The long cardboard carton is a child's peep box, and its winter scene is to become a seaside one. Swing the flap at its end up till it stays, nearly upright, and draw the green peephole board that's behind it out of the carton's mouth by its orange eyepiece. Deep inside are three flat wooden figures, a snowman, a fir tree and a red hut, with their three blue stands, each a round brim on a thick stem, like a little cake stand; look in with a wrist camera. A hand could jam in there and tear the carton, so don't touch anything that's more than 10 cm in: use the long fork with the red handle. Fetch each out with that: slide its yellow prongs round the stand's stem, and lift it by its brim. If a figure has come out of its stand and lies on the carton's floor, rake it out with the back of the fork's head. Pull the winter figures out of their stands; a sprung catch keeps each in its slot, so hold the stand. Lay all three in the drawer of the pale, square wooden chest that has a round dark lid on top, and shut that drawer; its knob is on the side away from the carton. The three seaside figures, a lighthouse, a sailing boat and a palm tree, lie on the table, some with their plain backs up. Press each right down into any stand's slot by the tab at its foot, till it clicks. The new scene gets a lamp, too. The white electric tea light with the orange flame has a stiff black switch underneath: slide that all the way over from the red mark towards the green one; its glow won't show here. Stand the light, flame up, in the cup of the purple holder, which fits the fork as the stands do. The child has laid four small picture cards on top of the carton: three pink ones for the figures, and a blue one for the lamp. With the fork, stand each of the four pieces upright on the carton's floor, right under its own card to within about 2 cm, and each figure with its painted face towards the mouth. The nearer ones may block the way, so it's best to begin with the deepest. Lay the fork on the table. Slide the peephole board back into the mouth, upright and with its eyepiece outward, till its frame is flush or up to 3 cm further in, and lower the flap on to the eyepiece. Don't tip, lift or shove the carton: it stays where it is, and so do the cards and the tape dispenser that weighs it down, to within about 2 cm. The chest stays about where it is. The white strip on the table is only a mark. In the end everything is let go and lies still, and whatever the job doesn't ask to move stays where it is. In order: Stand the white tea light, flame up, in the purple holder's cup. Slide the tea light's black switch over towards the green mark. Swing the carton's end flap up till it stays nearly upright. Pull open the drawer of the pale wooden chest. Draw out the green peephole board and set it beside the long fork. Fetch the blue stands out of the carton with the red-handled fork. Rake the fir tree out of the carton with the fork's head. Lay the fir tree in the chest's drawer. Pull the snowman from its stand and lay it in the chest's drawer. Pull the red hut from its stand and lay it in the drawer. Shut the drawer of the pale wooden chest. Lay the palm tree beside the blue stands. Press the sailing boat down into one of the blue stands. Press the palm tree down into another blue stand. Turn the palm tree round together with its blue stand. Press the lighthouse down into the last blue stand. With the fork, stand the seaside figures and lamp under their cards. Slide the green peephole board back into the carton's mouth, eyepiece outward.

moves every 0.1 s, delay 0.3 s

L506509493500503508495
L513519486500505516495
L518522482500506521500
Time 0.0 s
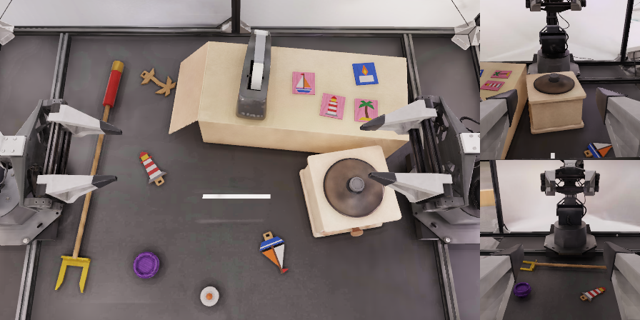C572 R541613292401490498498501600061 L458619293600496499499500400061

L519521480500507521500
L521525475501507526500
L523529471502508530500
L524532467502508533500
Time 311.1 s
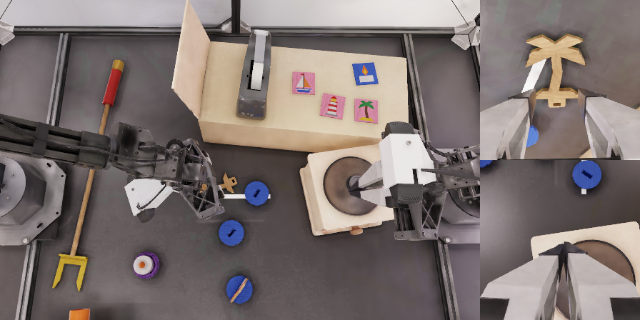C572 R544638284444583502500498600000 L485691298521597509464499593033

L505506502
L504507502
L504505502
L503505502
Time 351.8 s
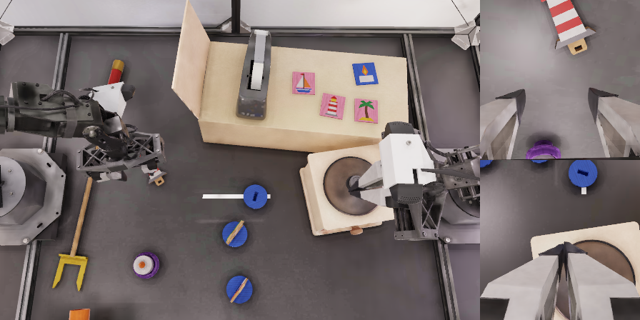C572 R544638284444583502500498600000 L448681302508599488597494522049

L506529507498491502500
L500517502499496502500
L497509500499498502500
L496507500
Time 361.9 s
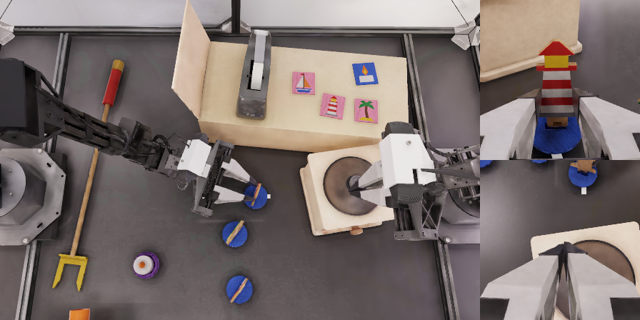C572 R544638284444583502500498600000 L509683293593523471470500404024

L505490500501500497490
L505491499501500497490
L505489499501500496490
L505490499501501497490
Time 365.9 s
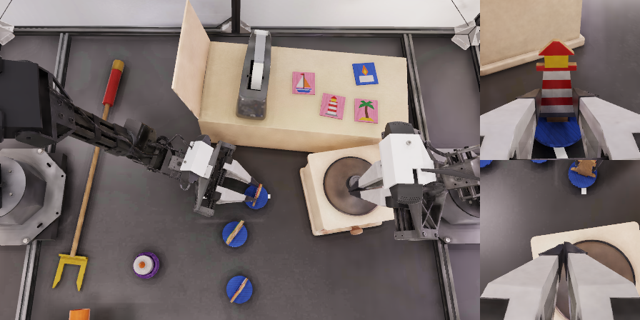C572 R544638284444583502500498600000 L510686294593522471470500405024

L505497498501501497490
L504500498
L503502499
L503503499
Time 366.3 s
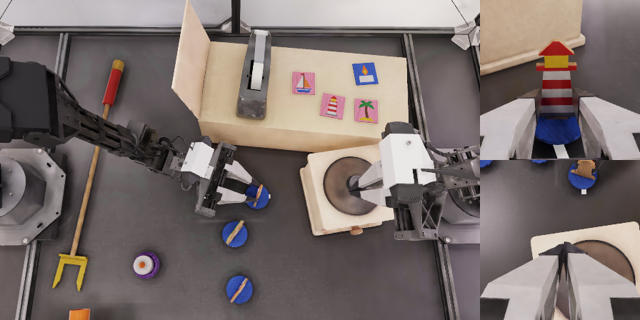C572 R544638284444583502500498600000 L510687294593521471470501405024

L502505499
L500500500500500500490
L500500500
hold
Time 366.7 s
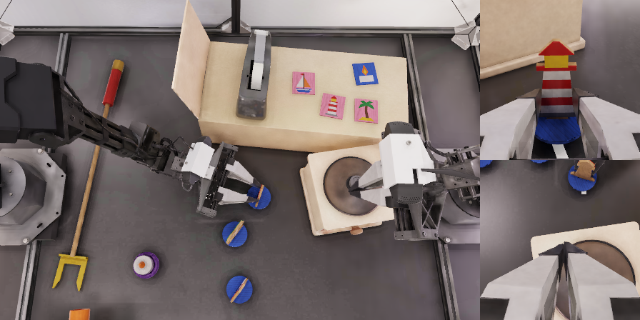C572 R544638284444583502500498600000 L511687293594519470469501405024

hold
L500502501
L500504500
L500506500
L500508500
L500509500
L500510500
L499512500
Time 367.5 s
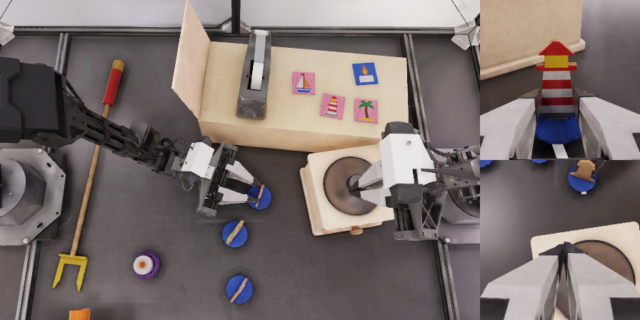C572 R544638284444583502500498600000 L511687293594518470469501405024

L499514500
L500500500500500500490
L500500500
L499500501
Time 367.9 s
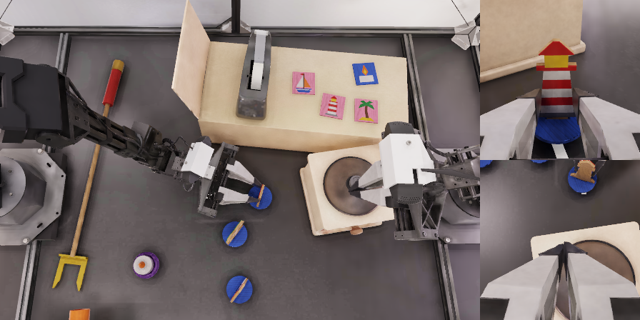C572 R544638284444583502500498600000 L512687293594516470469501405024

hold
L500501501500500500520
L500501501500500500520
L500501501500500500517
L502495500
L501494500
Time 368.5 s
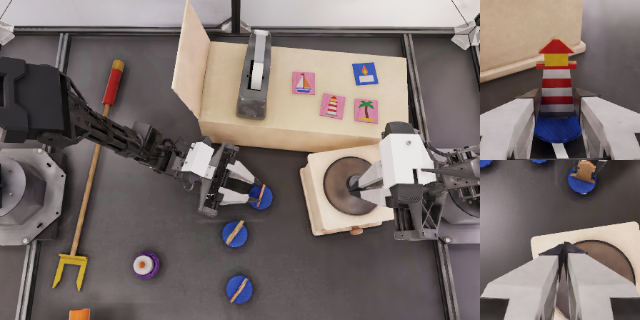C572 R544638284444583502500498600000 L511688293594517470469501405033

L501494500
L501495500
L489482503
L477470507
L468464513498492503500
L465466514495485508500
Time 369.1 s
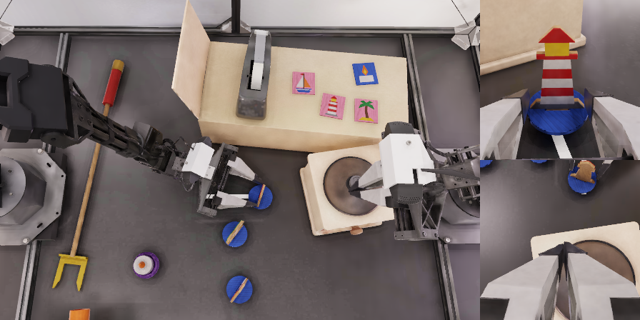C572 R544638284444583502500498600000 L511689294594518469469500405042

L461479516493480514500
L457490519492477517500
L455498524491476518500
L454501527490476518500
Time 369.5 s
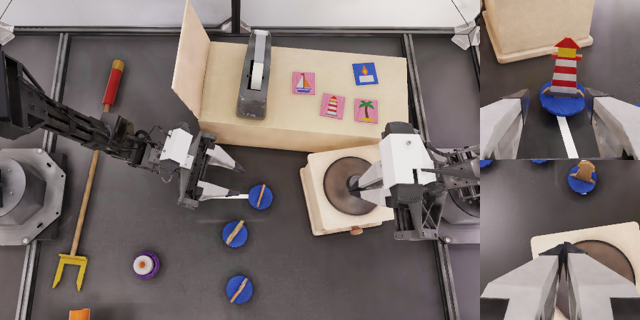C572 R544638284444583502500498600000 L502681298595522477478496403042

L456502531490476518500
L456503533490475518500
L456504535489475518500
L457504535488475518500
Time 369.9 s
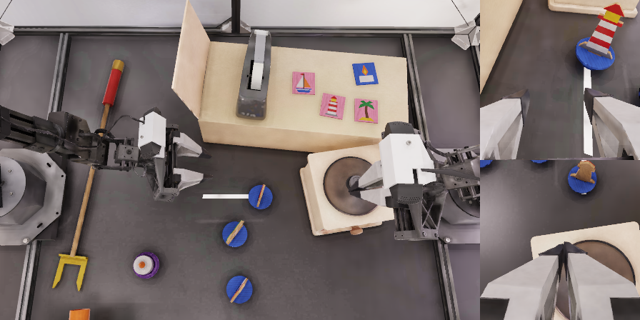C572 R544638284444583502500498600000 L484681308589545503512483402042

L458503535488476519500
L458503534487476519500
L459499535487475519500
L460495536486475520500
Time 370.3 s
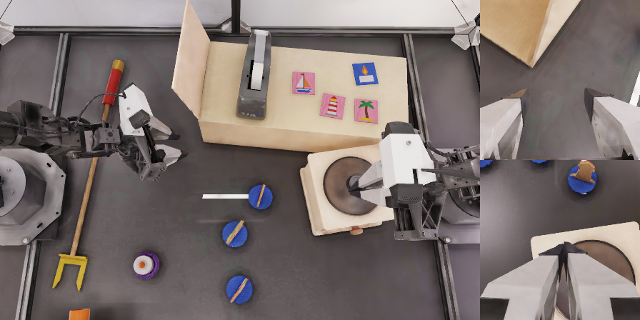C572 R544638284444583502500498600000 L468683321572566521546477414042

L458492537487476521500
L457490536485475520500
L457487534484476520500
L456486533482476519500
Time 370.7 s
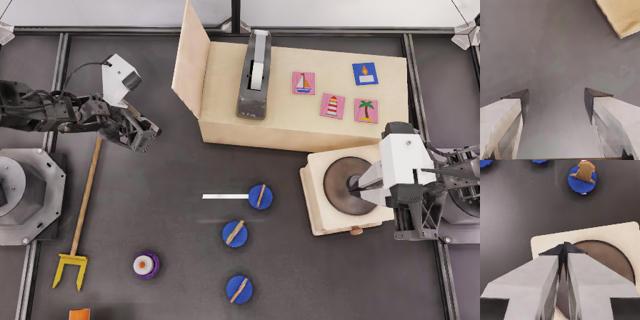C572 R544638284444583502500498600000 L451685332544586526575481437042

L457487534480477518500
L455488535478476517500
L469507532483483511500
L482526529489490506500
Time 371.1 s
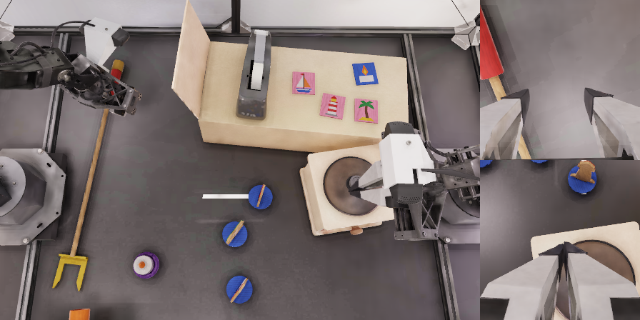C572 R544638284444583502500498600000 L436682342517597518592491462042

L495523518495497502500
L501510510
L504500506
L504498506
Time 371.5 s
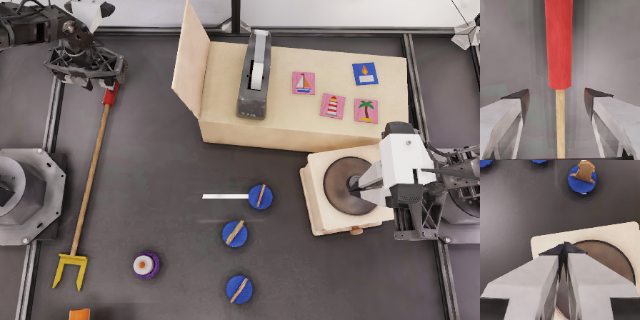C572 R544638284444583502500498600000 L423686353498600496599502487042

L503497505
L503497505
L503497505
L504497505
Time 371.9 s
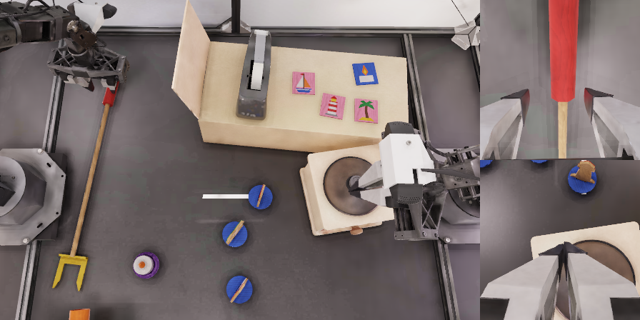C572 R544638284444583502500498600000 L422688353497600495599502488042

L504497505
L503497505
L503497505
L503497505
L504497504
L503497504
L503498503
L503498503
L503498504
L503498503
L503497503
L503497503
L502498503
L502498502
L502497503
L503498502
L503497503
L505505508
L506511512
L504510512
L504509511
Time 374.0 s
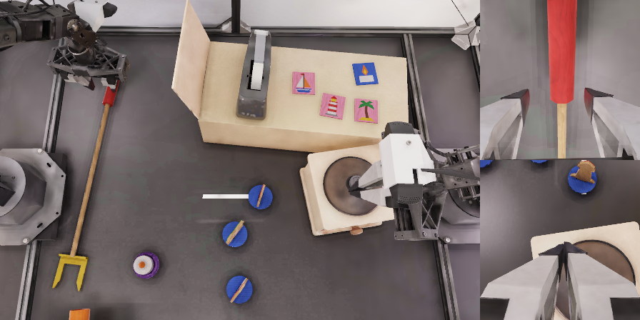C572 R544638284444583502500498600000 L423688354498600496599502487043

L504509510
L504507509502501499500
L503506508
L503506507
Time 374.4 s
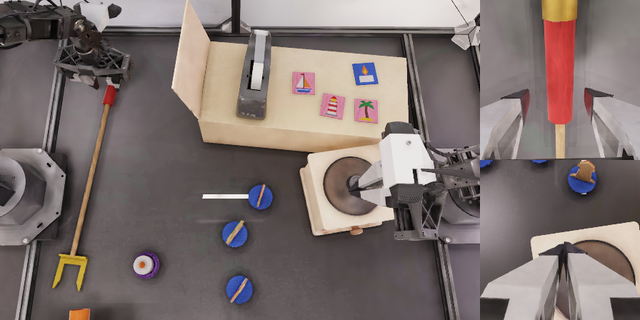C572 R544638284444583502500498600000 L424692357498600495599502487043

L502506506
L502506506
L502505507
L503506507
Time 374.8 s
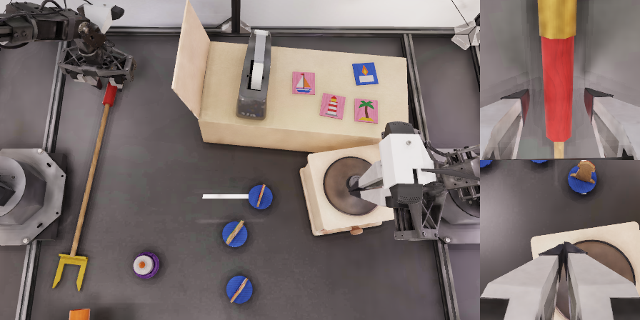C572 R544638284444583502500498600000 L424695358498600496599501487043

L502503505
L502500504
L502498504
L502498503
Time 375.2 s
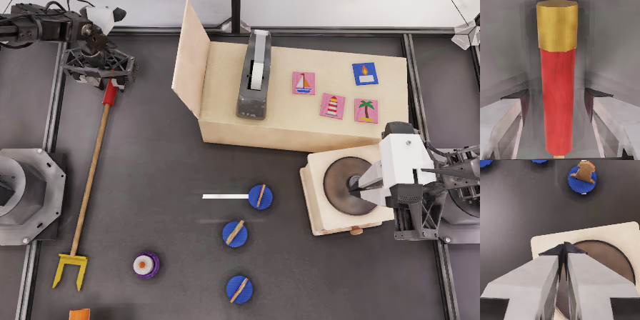C572 R544638284444583502500498600000 L424698359498600496599501487043

L502498503501501500460
L502498503501501500460
L502498503501501500471
L502499502501501500479
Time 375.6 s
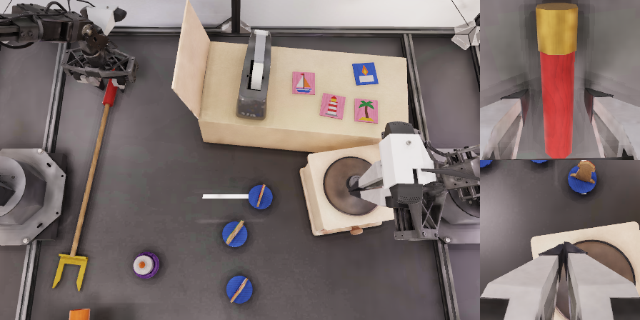C572 R544638284444583502500498600000 L424698360498600496599501487043

L502499503501501500479
L502498503501501500479
L502498503
L502498502
L502499502
L502499502
L502499502
L502499502
L502498503
L502498503
L502499502
L503498502
L503498502
L502499502
L503498502
L502498502
L502498502
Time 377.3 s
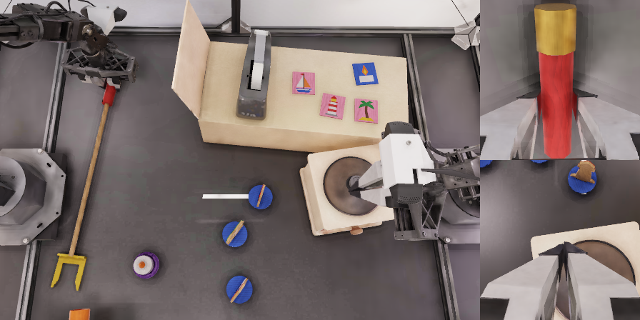C572 R544638284444583502500498600000 L424698360498600496599502487022

L503498502
L503498502
L503498502
L503498502
L503498502
L502499502
L502499501
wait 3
L502489497
L504479495
L516474499501495499490
L529474506502490499490
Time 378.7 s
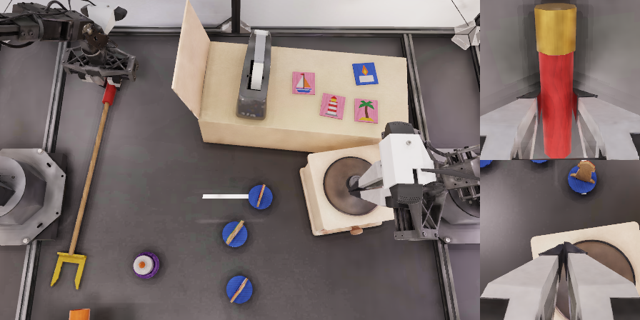C572 R544638284444583502500498600000 L424698360498600497599502487022

L529479508502490499490
L507471495501489499490
L487461484501485499490
L469454479502482500490
